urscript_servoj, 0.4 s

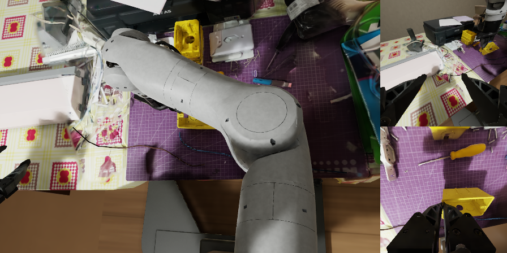R joints -18 -89 -4 -61 164 25 -86, 414 41 49, -7 -13 -99, -6 -99 13, 2. L joints 122 -79 -152 -121 1 28 -82, 264 401 174, 76 -32 -57, -40 -92 -2, 82. Camera 152 -203 860, 25 24 -94, 7 -97 -23
servoj([-0.3143, -1.5462, -0.0713, -1.0699, 2.8621, 0.4430, -1.4991]) # right
rq_move(248) # right
servoj([2.1337, -1.3817, -2.6543, -2.1082, 0.0192, 0.4919, -1.4272]) # left
rq_move(0) # left

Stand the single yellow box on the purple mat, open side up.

servoj([-0.3126, -1.5454, -0.0736, -1.0738, 2.8656, 0.4403, -1.4981]) # right
rq_move(179) # right
